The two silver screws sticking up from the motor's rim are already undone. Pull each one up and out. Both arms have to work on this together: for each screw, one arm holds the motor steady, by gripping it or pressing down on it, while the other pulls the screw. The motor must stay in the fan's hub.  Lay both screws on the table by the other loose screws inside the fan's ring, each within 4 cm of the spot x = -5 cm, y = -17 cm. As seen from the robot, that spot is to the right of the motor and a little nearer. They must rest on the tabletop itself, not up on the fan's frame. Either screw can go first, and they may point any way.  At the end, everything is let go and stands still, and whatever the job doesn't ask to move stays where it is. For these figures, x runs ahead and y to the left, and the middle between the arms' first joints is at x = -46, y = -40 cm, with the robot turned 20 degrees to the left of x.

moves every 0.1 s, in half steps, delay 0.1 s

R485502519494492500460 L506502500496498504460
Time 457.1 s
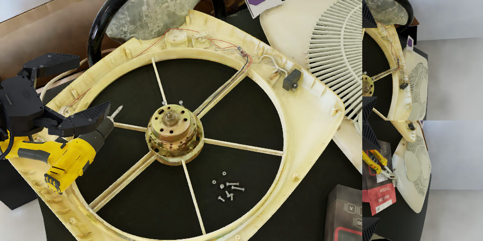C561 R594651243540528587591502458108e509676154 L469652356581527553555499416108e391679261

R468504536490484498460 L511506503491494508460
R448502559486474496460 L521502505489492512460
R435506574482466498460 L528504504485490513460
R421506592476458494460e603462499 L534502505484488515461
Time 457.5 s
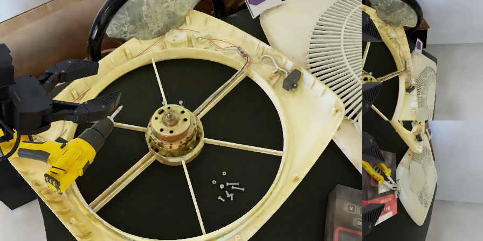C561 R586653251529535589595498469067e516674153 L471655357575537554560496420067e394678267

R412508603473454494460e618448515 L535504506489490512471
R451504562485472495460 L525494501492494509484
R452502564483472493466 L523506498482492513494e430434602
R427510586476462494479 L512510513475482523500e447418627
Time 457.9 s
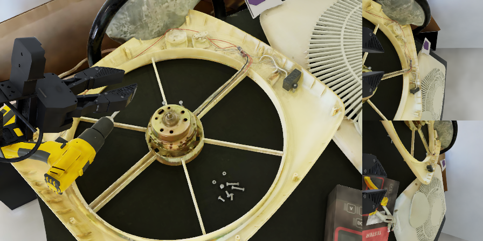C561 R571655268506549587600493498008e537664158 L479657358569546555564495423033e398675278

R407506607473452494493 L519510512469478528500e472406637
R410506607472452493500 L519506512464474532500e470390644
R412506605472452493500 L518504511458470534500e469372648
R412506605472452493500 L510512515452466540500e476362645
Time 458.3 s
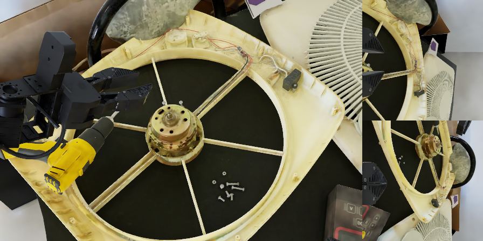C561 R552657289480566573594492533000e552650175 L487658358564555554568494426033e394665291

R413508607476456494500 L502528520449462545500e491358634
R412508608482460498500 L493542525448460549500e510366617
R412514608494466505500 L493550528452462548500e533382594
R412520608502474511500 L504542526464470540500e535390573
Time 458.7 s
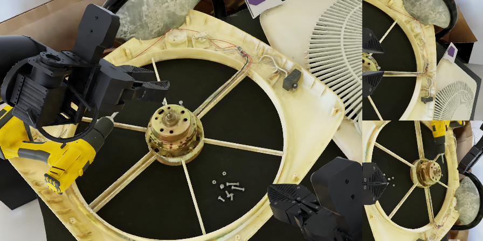C561 R536659309463573557582497557000e556637195 L491660359545576547579491439033e395650307

R410534604511484522500 L527526516477482528500
R408534604521490527500 L535520515480486523500
R421540592524498530500 L540524512482486519500
R427538584525502531500 L540526515486488515500
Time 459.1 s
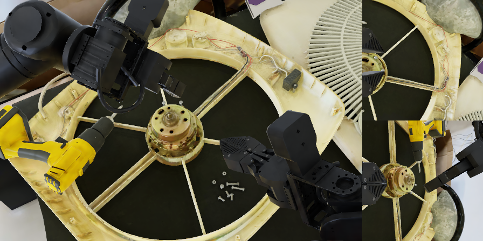C561 R516664333445557561575500566000e544642209 L497667363520592534589497454033e405631318

R442534565521504527500e454536514 L535524509491494511500
R453530550516502524500e468520512 L526520509495496507500e532472506
R473522532509500513500 L517514504e511472506
R482518522505502509500 L507508505
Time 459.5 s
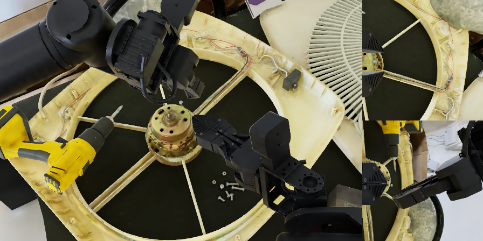C561 R507669344438539568575504566000e536648212 L504671364515594530590500456033e413626319

R492508509 L501502504
R497506503e506496500
Re508492500
R504502502
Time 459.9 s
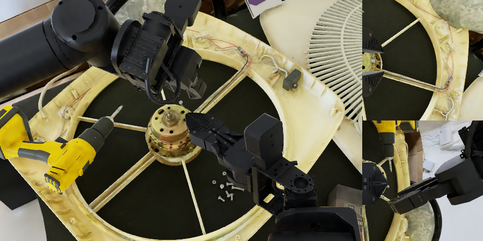C561 R505670345438536569575505566000e535649213 L504672364515594531590500457033e414624320

R504500502
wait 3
R498508504
R495514507
R491518508
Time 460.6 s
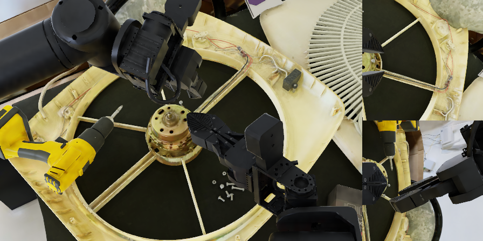C561 R505671346438537569576504565000e535648213 L504672364515594531590500457033e414624320

R490518506e504490504
R493516504e510488502
R497518503
R497516505
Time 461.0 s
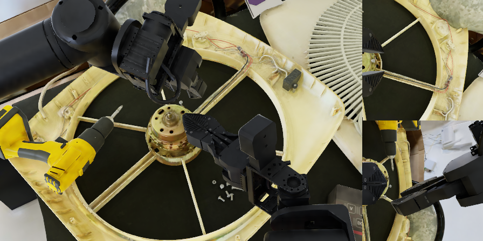C561 R504674347438537569576505565000e535647214 L504672364515594531590500457033e414624320

R494514505
R494508502
R496504501e507492502
R497506500e507492502
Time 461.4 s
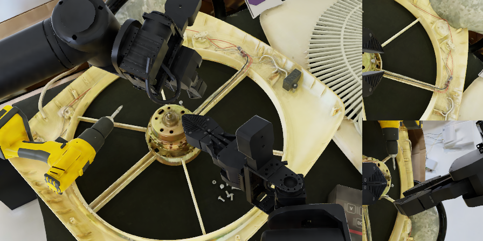C561 R503676347438536569576505565000e535647215 L504672364515594531590500457033e414624320

R503508500
R501506501
R499504501
R496504501
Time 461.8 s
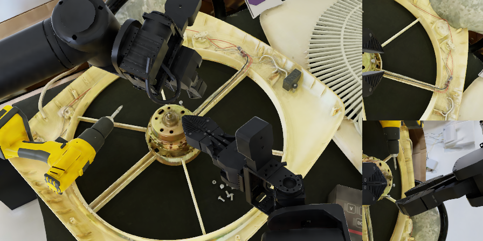C561 R504677347438537569576505565000e535646215 L504672364515594531590500457033e414624320

R497506500
R497506500
R497506500
R497508500
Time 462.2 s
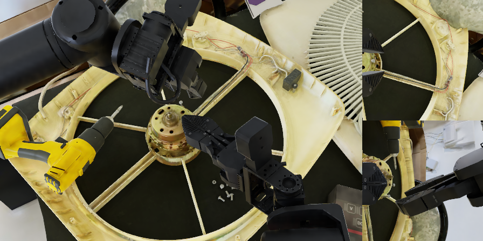C561 R504677348438537570576504565000e535646215 L504672364515594531590500457033e414624320

R497508500
R496510498
R497510497
R497510497
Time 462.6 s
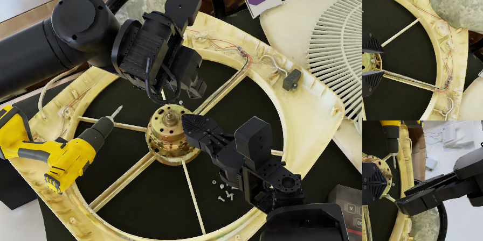C561 R503677348438536570576504565000e535646216 L504672364515594531590500457033e414624320

R497512497
R497512497
R496512496
R498514494e506498495
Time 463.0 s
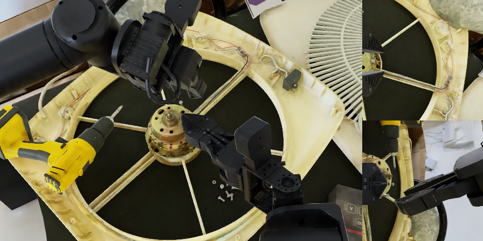C561 R503677349438536570576504565000e535646216 L504672364515594531590500457033e414624320

R498514494 L499518501500500500490
R503514497 L497532503500500500490
R503514497 L496532498499500501492
R503514497 L494528500e487488503
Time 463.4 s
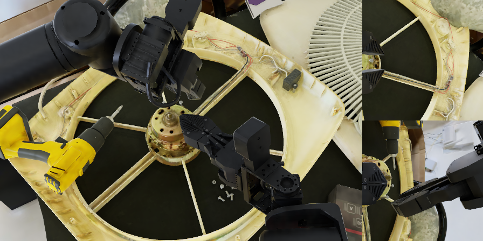C561 R503677348438536570575504566000e535646216 L504675364515594531590500457025e414625319

R502514496 L496524501e486484505
R502514496 L493520501
R502514496 L499516499
R502514496 L499516499
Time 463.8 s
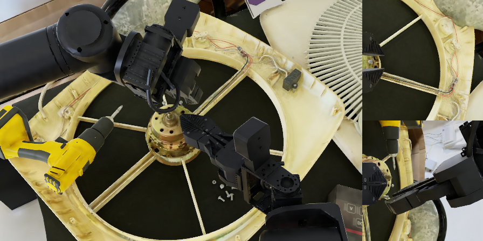C561 R503677348438535570575504566000e535646216 L504679365515594531590500457023e412623320

R502514496 L496514498
R502514496 L496514498e490488504
R502514496 L497516500e490486504
R502514496 L497510500
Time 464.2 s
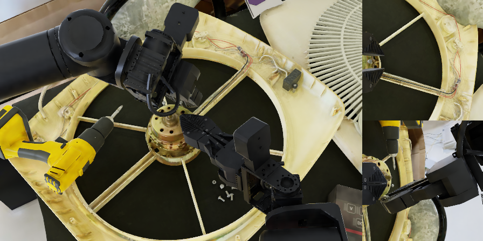C561 R503677348438535570575504566000e535646216 L504682365515594531590500457023e412623320

R502514496 L499506499
R502514496
R502514496
R502514496
R502514496
R502514496
R502514496
R502514496
R502514496 L499500499500500500478
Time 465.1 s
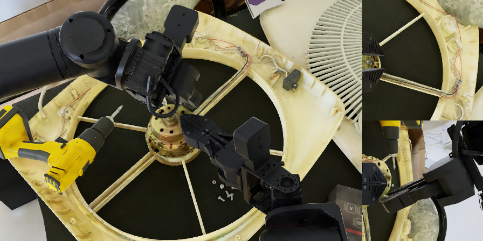C561 R503677348438535570575504566000e535646216 L503683365514594531590500457023e411622320

R502514496 L499500499500500500478
R502514496 L500502500500500500486
R502514496
R502514496 L500496500
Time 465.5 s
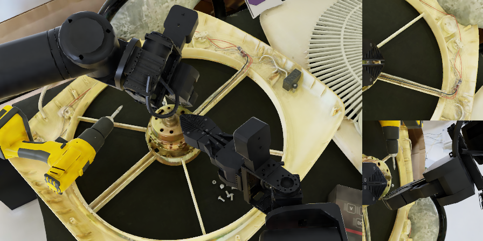C561 R503677348438535570575504566000e535646216 L503683364514594531590500457006e411622320

R503514497 L500492500
R503514497 L501488501
R502512496 L500484503e498478504
R502512496 L506482522e511472503
R502512496 L508484539
R502512496 L507490532
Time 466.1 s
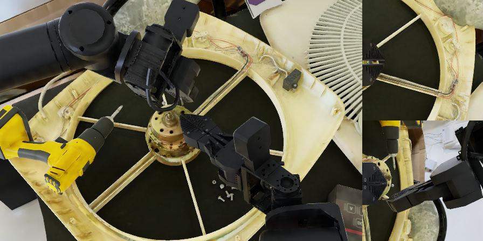C561 R503677348438536570575504566000e535646216 L504680367515594530590500456006e412619321

R502512496 L504490526
R503512497 L506488524
R503512497 L507486526
R502512496 L506488522
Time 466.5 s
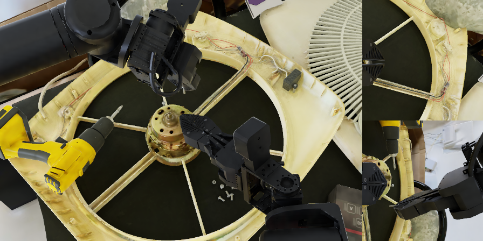C561 R503677348438536570575504566000e535646216 L505679372514594531590500457006e416617321

R502512496 L503494513
R503512497 L502484511
R503512497 L505474512
R503512497 L505476509
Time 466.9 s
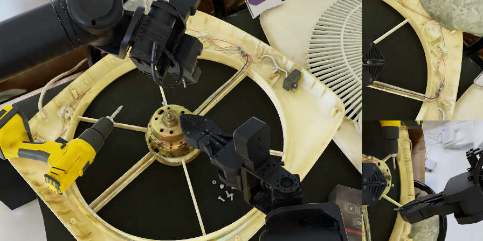C561 R503677348438536570575504566000e535646216 L505676376514594531590501457006e419615321

R503512497 L503490503
R503512497
R502512496
R502512496
R503512497
R503512497
R503512497
R502512496
R502512496
R501508499 L500492500
R500506500 L500486500
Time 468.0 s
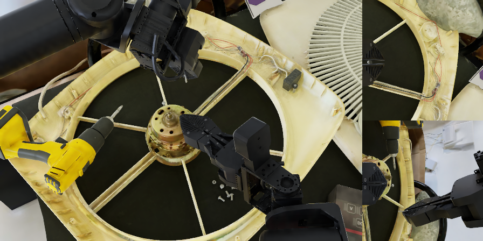C561 R503677348438536570575504566000e535646216 L505674376514594531590500457006e420614320

R500502500 L500478500
R499498501 L501476499
R499492501e511484503 L503468497
R500486503e515482502 L503464497
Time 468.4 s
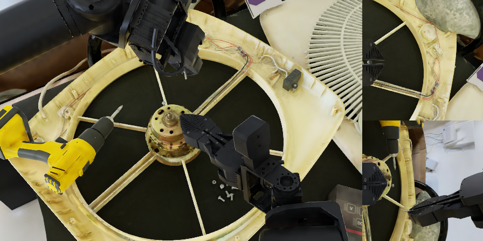C561 R502677348438537569576506565000e536645215 L505670376514594531590501457006e421611321

R509474492 L509468471493516501496
R514462482 L515474444489528502496
R538458461 L520486418484540506496
R557456447 L523498399481550509496
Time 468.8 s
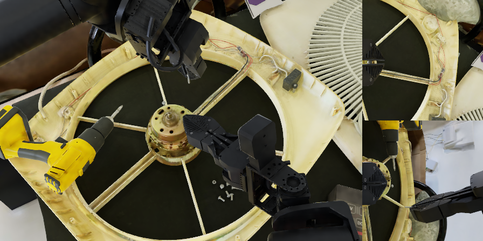C561 R506672344438537569576505565000e542643211 L508665364517597520580498441006e426607319

R576462429 L526504385477558510496
R580466418 L525504378475560511496e590448466
R586468416 L527518377477554510496e569430466
R586468416 L518530388484548512496
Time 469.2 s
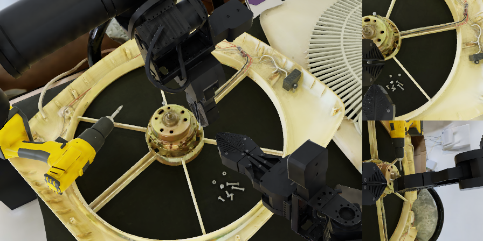C561 R523666329438537569576505565000e552641197 L515666338515599496550488414006e438602315

R584470417 L514564386488544511496
R586470416 L517588375487542509496e531512486
R584468417 L514608404490526506496e519534494
R587468417e518490436 L506614447497512505496
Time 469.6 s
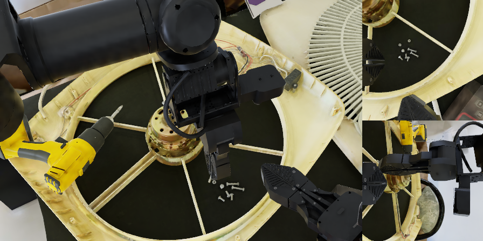C561 R541660312438537569576505565000e560638182 L519681318508599485529483406006e445600312

R577470427e512492447 L501610465497506503496
R566474436 L502600472
R545480454 L501578483
R533486468 L499562487e509520495
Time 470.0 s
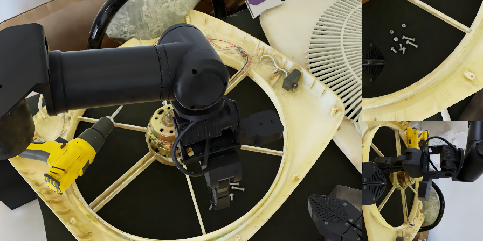C561 R555656299439537570576504565000e562636173 L520700313507598484527483405006e446608311

R514492482 L501538489e509506495
R505494493 L496524496
R496496498 L500510500
R494496500 L500504497
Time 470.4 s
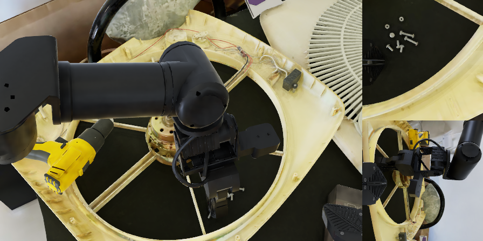C561 R557655297439537570576504565000e563635171 L520705312507598484526482405006e447610311

R494496500 L500504497
R496496498 L499504499
R496496498 L499504499
R497496500
R497496500
R497496500
R497496500
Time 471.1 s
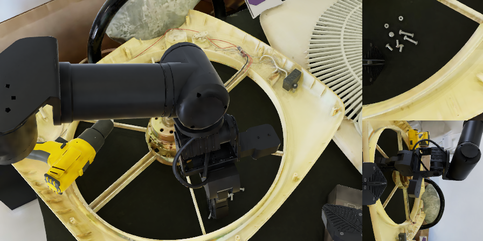C561 R557655297439537569576505565000e563635171 L520706311507598484526482405006e447610311

R497496500
R497496500
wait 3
L500500500500500500518
L500500500500500500518
L500500500500500500514
